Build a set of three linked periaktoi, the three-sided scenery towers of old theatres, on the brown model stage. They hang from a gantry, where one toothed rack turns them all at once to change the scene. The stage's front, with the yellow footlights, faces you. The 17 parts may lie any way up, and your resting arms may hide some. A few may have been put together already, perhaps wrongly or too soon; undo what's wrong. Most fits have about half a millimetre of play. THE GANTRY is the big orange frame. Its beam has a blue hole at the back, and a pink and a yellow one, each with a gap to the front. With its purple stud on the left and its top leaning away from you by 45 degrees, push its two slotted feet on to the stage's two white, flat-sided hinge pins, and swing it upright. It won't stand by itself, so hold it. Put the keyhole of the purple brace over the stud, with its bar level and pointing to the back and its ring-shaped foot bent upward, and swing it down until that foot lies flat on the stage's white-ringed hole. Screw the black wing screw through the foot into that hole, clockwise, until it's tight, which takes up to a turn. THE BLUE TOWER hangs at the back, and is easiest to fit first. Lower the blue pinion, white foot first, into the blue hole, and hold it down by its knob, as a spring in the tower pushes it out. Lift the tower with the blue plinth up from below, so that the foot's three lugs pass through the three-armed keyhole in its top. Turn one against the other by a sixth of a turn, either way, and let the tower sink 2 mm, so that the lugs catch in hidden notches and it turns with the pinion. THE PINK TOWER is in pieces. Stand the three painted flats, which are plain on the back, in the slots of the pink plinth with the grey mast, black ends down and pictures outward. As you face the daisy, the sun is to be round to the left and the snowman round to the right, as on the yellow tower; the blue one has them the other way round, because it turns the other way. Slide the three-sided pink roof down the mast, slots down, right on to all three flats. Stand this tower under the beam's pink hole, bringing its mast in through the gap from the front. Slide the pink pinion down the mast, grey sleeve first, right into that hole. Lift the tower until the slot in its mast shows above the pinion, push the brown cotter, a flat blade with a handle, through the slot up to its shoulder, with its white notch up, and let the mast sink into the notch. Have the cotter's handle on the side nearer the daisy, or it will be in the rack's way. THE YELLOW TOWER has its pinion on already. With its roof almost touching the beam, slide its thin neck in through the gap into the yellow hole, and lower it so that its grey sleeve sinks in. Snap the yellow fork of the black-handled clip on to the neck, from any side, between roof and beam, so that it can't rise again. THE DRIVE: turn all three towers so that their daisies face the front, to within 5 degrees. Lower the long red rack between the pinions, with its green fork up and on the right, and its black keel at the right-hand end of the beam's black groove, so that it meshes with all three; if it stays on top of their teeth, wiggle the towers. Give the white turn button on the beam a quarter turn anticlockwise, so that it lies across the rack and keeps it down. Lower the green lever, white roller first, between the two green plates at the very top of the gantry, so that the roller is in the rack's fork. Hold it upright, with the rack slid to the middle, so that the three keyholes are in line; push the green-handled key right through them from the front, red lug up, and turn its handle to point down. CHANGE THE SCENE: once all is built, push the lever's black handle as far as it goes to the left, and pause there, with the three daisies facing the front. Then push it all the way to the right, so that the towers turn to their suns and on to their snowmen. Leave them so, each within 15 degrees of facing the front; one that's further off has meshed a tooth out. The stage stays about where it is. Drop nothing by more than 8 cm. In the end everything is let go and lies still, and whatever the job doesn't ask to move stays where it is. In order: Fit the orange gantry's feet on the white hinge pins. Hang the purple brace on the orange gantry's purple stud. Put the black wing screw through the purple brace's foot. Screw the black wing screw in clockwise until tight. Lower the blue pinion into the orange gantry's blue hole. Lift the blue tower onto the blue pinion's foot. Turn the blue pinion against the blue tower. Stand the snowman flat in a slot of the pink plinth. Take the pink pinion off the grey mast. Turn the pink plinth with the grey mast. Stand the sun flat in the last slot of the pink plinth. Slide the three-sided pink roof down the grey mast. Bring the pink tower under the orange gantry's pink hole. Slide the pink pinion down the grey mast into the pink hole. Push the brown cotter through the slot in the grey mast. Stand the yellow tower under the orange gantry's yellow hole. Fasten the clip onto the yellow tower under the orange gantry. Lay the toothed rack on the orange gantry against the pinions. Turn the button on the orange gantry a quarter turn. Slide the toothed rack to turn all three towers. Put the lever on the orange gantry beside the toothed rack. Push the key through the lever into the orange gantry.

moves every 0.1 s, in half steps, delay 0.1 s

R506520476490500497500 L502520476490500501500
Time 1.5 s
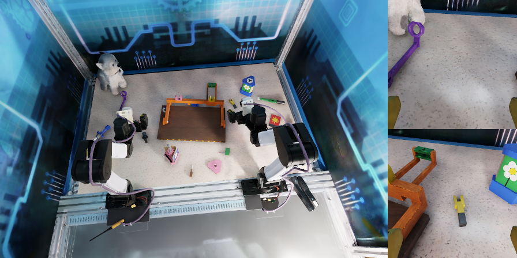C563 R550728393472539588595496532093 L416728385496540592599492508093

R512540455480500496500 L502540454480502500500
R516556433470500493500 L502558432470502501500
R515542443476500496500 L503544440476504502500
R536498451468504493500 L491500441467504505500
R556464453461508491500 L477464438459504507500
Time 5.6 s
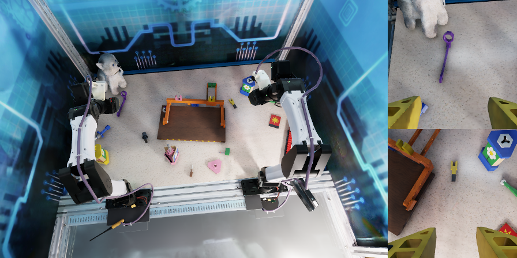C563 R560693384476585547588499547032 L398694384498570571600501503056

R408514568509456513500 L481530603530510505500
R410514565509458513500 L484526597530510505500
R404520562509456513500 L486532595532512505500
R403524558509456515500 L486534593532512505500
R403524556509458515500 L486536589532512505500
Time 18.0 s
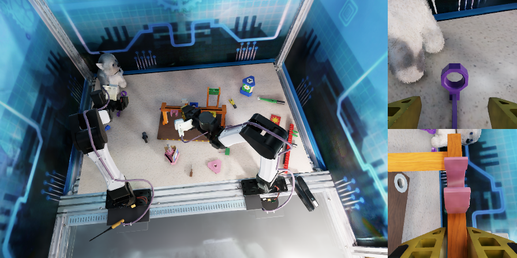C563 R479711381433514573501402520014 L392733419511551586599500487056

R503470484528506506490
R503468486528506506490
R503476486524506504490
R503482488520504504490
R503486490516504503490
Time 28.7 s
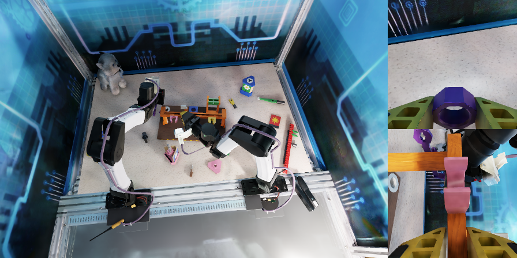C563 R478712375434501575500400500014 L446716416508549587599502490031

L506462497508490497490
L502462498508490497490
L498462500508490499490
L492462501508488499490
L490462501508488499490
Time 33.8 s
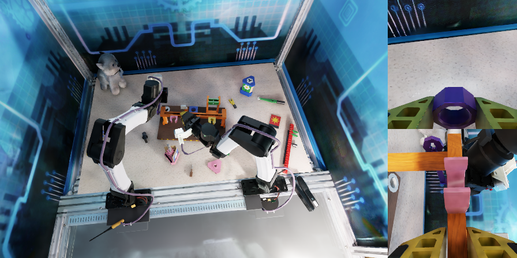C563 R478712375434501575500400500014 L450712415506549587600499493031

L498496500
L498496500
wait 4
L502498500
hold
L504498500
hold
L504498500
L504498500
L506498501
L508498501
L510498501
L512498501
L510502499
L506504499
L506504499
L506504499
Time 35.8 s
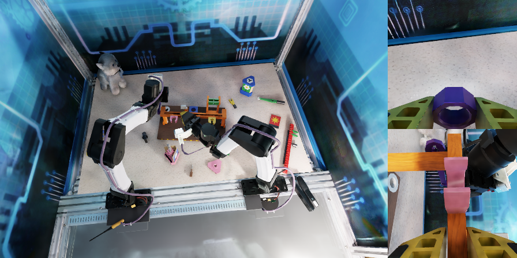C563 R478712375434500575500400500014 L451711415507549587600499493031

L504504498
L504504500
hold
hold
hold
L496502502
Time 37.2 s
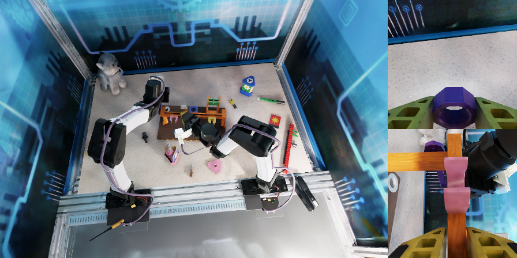C563 R478712375434500575500400500014 L452711415506550587600499494031

L518498498
L512498499
L504498500
hold
hold
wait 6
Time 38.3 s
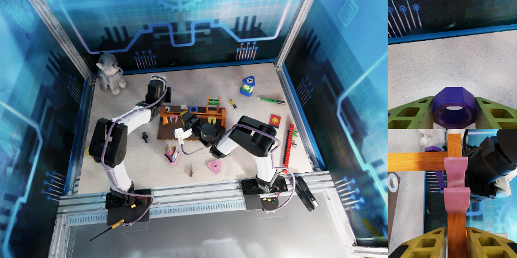C563 R478712375434500575500400500014 L454711415506550587600499494031

L501512494492502499490
L499528490480504500490
L499532492476504500490
L499534492474504500490
L501532490474504500490
L503532490474504498490
L501532488474504498490
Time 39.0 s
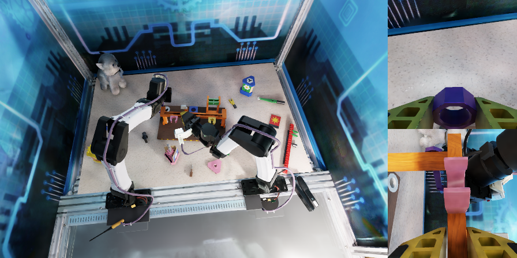C563 R478712375434500575500400500014 L455714415504558582600501494031

L501530488474504496490
L501530488474504496490
L501530488474504496490
L501528486476504496490
L501528486476502496490
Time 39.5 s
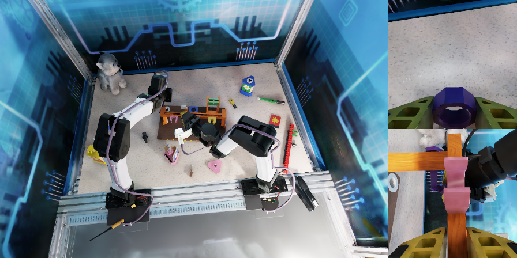C563 R478712375434500575500400500014 L455718416504566575600502493031

L501528486476502496490
L501528484474502496490
L501528484474502494490
L501526484476502494490
L502526482476502494490
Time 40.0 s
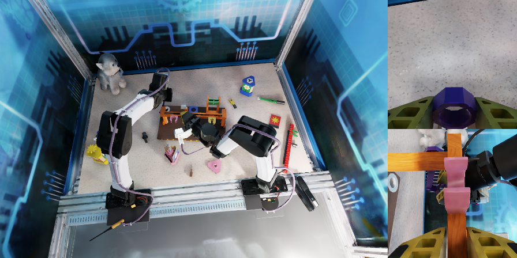C563 R478712375434500575500400500014 L455722416503574567600502493031

L502526482476502494490
L500526482474502494490
L500526480474502496490
L500526480474502496490
L498524480474502496490
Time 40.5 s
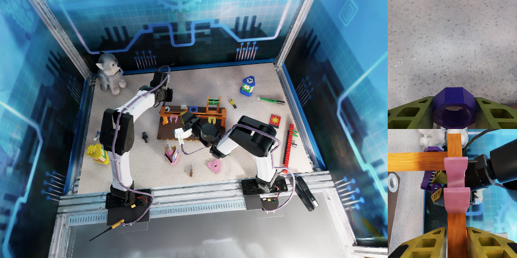C563 R478712375434500575500400500014 L455725415503581559600502493031

L498524480474502494490
L498524478476500494490
L498522478476500494490
L498522478474500496490
L498524476474500496490
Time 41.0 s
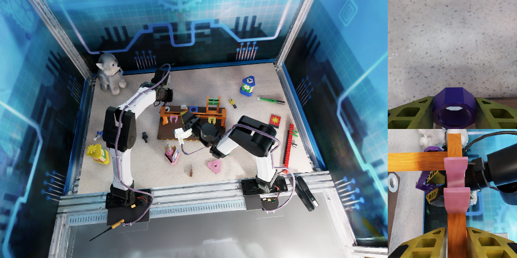C563 R478712375434500575500400500014 L455728414503586551600502492031

L498522476474500496490
L496520476476500496490
L496522476474500496490
L496520474474500496490
L496520474474500496490
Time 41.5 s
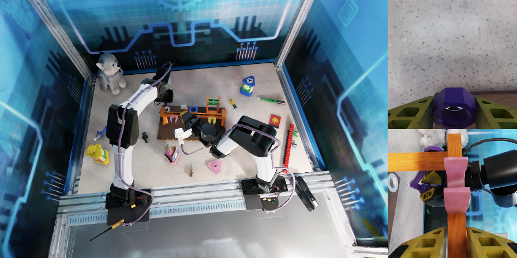C563 R478712375434500575500400500014 L455732413501591541600502492031

L496518474474498494490
L496518474474498494490
L496518472474498496490
L496518472474498496490
L496516472474498496490
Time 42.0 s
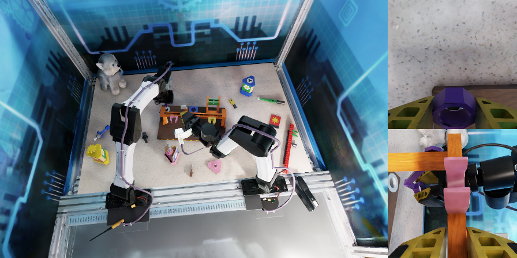C563 R478712375434500575500400500014 L455735411501595531600502492031

L496516472474498494490
L497514470474498494490
L497514470474498494490
L495514469474498496490
L495512469474498496490
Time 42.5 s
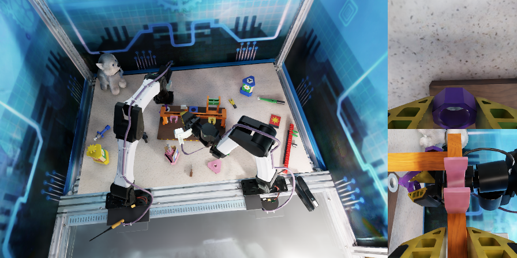C563 R478712375434500575500400500014 L455738409500598521600502491031

L495512467474498496490
L495510467474498496490
L495510467474498496490
L495510465474496496490
L495508465474496496490
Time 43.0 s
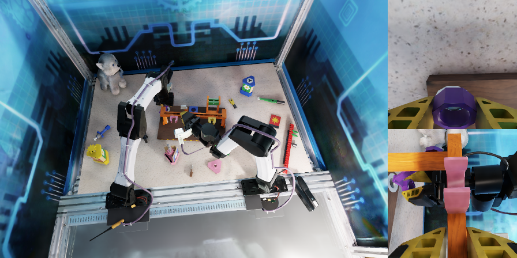C563 R478712375434500575500400500014 L454741407499599511600502491031

L495508465472496496490
L497510468474496496490
L496512474476496494490
L498508478482496494490
L498512482483496492490
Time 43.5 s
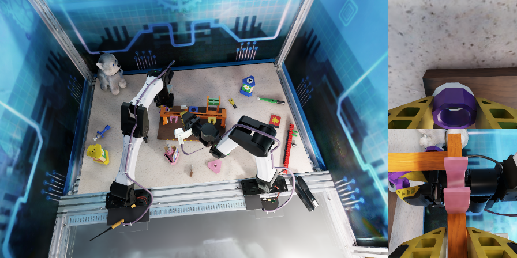C563 R478712375434500575500400500014 L454743405497600502600503491031

L499516486485496493490
L499516488487496493490
L499512490489496493490
L499510492493496493490
L499510494493496493490
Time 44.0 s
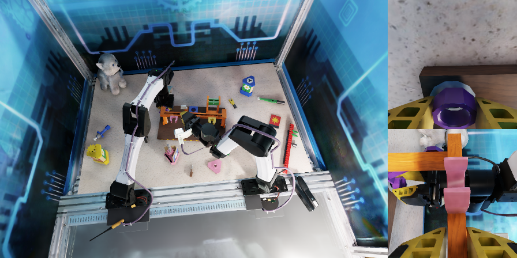C563 R478712375434500575500400500014 L454744404497600497600502491031

L499510494495496494490
L499510494495496494490
L498510496494498496490
L496508496494498497490
L496508496
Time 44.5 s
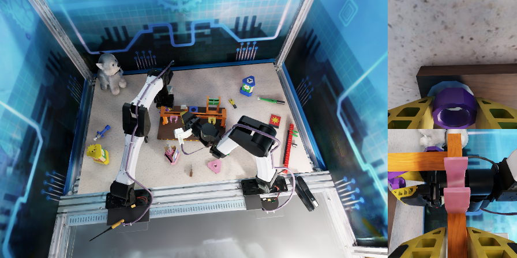C563 R478712375434500575500400500014 L454744404500600495600500492031

L496508498
L496506498
L496506500
L496506500
L496504500
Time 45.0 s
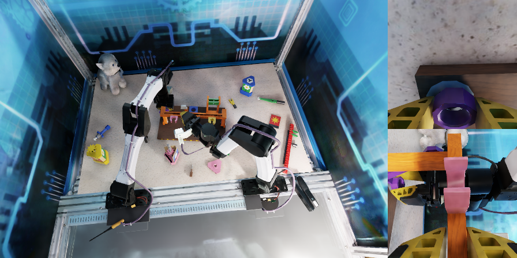C563 R478712375434500575500400500014 L454745403501600494600499493031

L496504500
L496504500
L496504500
L496504500
L496504500
L498504500
L498504500
L498504498
L498504502
L496502502502500500490
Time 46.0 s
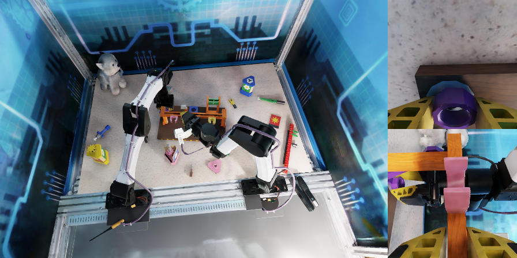C563 R478712375434500575500400500014 L454745403501600494600499493031

L494504501
L492506501
L492506501
L492506501
L492506501
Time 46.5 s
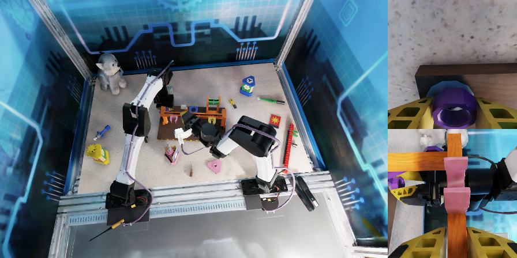C563 R478712375434500575500400500014 L454745403501600494600499493031

L492506501
L494506501
L492506501
L492506501
L492506501
L492506501
L492506501
L492506501
L492506501
L492506501
L492506501
L492506501
L494502501
L494496501
L494496501
L494496501
L494496501
L494496501
L494496501
L494496501
L494496501
L494496501
L494496501
L494496501
L494496501
L494496501
L494496501
L494496501
L494496501
L494496501500500500518
L494496501500500500518
L494496501500500500517
L491498493
L493498493
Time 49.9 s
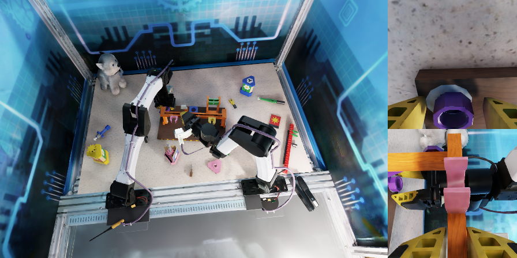C563 R478712375434500575500400500014 L455744404502600495600497494047

L491498493
L493498493
L493498493
L492498495
L492498495
L492498495
L492498495
L492498495
L492498495
L492498495
L494498496
L494498496
L492498495
L494498496
L494498496
L491488493500500504500
L489478489499500508500
L472460500509496515500
L453440508516494523500
L439422515524490526488
L432402522534488527488
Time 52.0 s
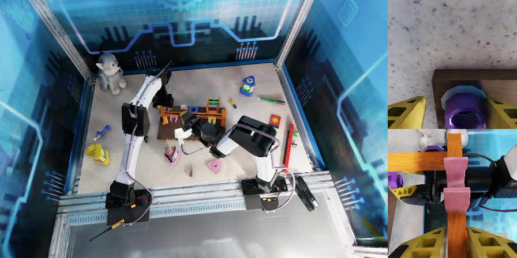C563 R478712375434500575500400500014 L450745405497600496600503494046

L436394525536488525492
L411374537546482530500
L413376535542482530500
L415380533538484529500
R504502504 L417386533534484529500
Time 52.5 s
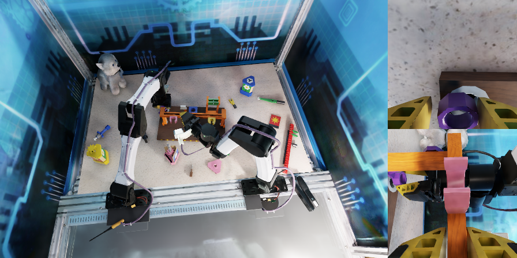C563 R478712374433500575500400500014 L450743406496600504600504496037

R502502502 L396374537541480532500
L399378534539480531500
L399380532537480531500
R504500504 L401386530533480531500
R504500504 L402396524530480531500
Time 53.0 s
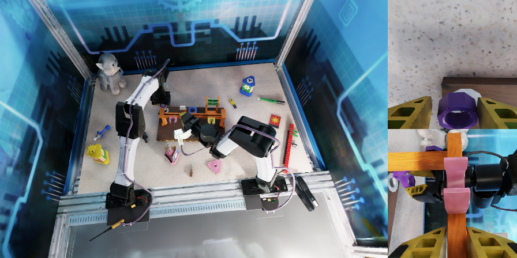C563 R477712374433500574500400500014 L449739408496599511600505497037

R504500504 L398396523530480531500
R504500504 L398396523528480530500
R504500504 L398398523528480530500
R504500504 L398398521527480532500
R504500504 L400398522527480532500
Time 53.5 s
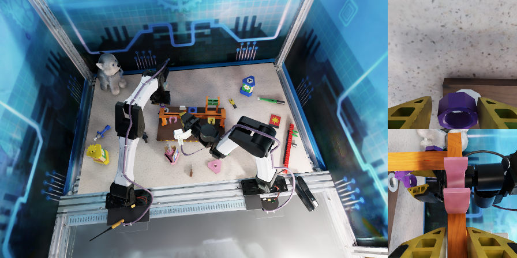C563 R477712374433500574500400500014 L449738408496599512600505497037

R502500502 L400398522528480530500
R502500502 L400398522526480530500
R502500502 L398398521526480530500
R502500502 L400398522526480530500
L400398522525480532500
L400398522525480532500
L400398522526480530500
L400398522526480530500
L400398522526480530500
R500500500 L500500500500500500500
hold
L494496501
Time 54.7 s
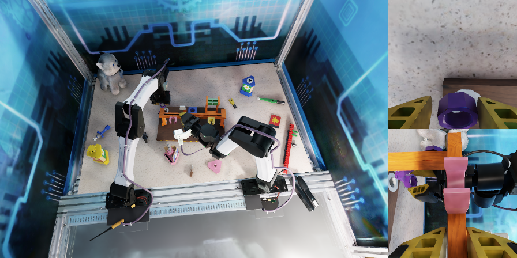C563 R477712374433500574500400500014 L449738408496599513600504497037

L492496501
L492496499
L492496499500498502493
L492496501500498502493
L490496501
L488496501
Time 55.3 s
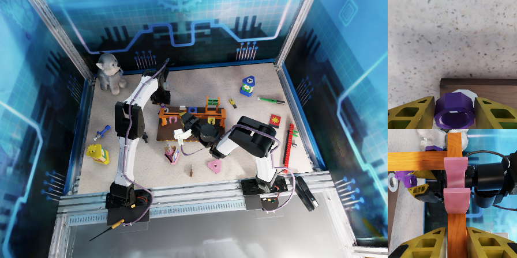C563 R477712374433500574500400500014 L450738408497599513600503497032

L488496501
L490496501
L492498497
L495502494498498504500
L495506492496498504500
L497508488494498503500
L499512486494498505500
L500516482492498505500
L502520480490498505500
L504522476488500505500
L504528474488500505500
L506530472486500505500
L509534471486500505500
L509538469483500507500
L509534471486500505500
L508532473486500505500
L508526477488500505500
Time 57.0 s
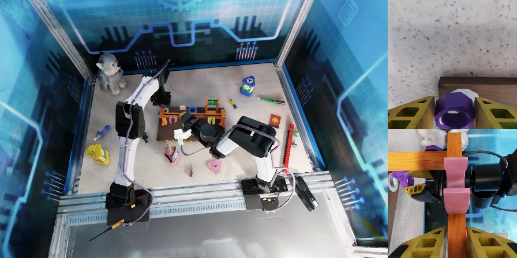C563 R477712374433501574500400501014 L450740407497599510600504497032

L508526477488500505500
L508524479490500505500
L510520481492500503500
L509516483494500503500
L509512489
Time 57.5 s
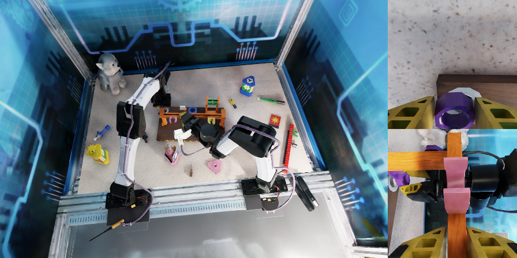C563 R477712374433501574500400501014 L450742405495600507600505497032

L509510491
L509508491
L508504495
L508500499
L508498503
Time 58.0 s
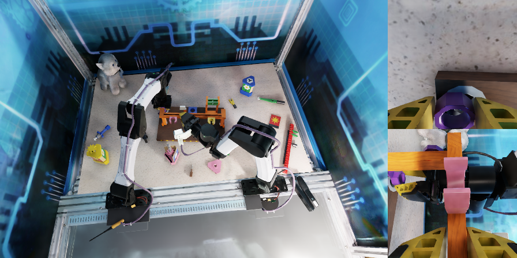C563 R477712374433501574500400501014 L450744404493600505600507498031

L508496503
L508498503
L508498503
L508498503
L508498503
L508498503
L508498503
L508498503
L508498503
L506498503
L506498503
L506498503
L506498501
L504498500
hold
L502496500
L504496500
L502496500
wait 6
L500496502
hold
hold
L500496502
hold
L502496502
L502496502
L504496502
L508496503
L510496503
L512496503
L512496505
L512496505
L510496505
L512496505
L510496505
L510498505
L504500500
L500504498
